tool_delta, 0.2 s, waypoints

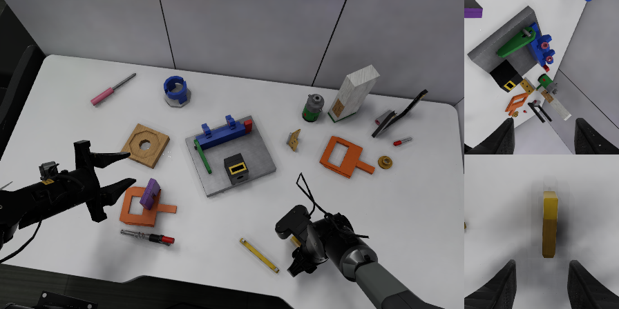R 174 823 98, 3 100 -3, 75 0 66, 38. L -202 625 230, 60 58 55, -10 -63 77, 45. Camera 870, 0 92 38, 100 0 0

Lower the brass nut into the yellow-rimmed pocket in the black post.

R507504496498503499501 L500500500500500500499
